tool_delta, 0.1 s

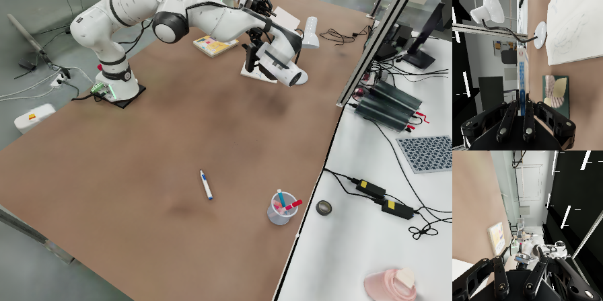R 123 606 1099, -55 -1 84, 1 -100 -1, 70. L 323 694 1514, 87 30 -39, -28 95 11, 16. Camera 862, 5 80 59, 100 -6 0

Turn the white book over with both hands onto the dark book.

R499500501500500500500 L474508524495494498485
